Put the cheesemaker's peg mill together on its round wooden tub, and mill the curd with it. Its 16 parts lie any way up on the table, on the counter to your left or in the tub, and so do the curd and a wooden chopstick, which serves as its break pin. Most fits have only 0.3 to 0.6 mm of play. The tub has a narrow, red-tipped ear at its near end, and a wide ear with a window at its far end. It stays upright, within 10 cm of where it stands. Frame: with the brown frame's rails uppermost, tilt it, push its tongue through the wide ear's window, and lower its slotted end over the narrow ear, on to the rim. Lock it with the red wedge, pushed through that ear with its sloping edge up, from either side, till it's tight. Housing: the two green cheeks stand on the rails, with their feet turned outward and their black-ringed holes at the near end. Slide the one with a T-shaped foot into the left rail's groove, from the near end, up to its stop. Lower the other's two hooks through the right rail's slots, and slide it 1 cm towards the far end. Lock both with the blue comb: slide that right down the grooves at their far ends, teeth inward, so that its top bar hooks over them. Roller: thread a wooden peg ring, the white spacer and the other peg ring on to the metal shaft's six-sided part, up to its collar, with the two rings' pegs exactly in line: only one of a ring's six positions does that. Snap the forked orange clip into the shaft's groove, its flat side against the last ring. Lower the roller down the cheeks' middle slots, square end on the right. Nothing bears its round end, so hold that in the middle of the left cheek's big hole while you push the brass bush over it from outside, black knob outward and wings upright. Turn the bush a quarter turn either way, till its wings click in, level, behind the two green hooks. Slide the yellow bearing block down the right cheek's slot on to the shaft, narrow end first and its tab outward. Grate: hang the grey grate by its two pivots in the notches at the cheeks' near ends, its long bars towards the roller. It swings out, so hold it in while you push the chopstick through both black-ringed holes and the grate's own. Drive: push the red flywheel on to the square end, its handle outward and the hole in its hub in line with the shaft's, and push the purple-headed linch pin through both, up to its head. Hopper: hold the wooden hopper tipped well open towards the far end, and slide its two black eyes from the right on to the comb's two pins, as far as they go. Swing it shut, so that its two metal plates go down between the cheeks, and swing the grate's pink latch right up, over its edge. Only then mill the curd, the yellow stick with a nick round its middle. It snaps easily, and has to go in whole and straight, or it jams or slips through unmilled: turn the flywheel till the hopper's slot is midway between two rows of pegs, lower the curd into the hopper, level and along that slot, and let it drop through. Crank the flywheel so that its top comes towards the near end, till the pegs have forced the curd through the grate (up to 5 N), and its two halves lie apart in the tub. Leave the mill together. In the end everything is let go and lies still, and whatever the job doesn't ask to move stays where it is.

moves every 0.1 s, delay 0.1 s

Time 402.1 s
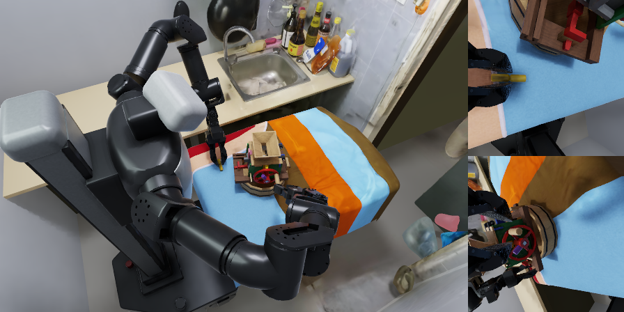C555 R542743384475568569404471493039e520643284 L480786434513586452404500473017e441654495

L500500500500500500495
L500500500500500500495
L500500500500500500495
L500500500500500500495
L500500500500500500508
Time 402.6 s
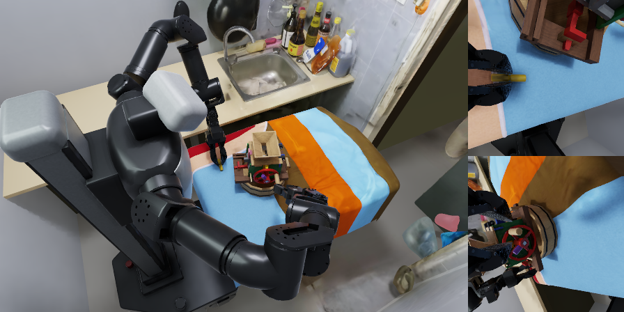C555 R542743384475568569404471493039e520643284 L480786434513586452404500473015e441654495

hold
hold
hold
L500494500
L499488500
L499476501
